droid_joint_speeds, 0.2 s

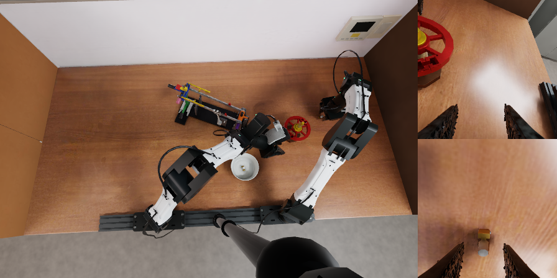R joints -31 147 126 -69 -1 49, 420 -497 24, 0 2 -100, -99 -17 0, 34. L joints -52 123 80 4 41 5, 249 -242 122, -15 -86 -48, -94 -3 35, 40. Camera 29 56 949, 31 -2 -95, -5 -100 0

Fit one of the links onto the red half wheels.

[0.01, -0.05, -0.07, 0.06, 0.02, -0.04, 1.00, 0.00, 0.00, 0.00, 0.00, 0.00, 0.00, 0.54]
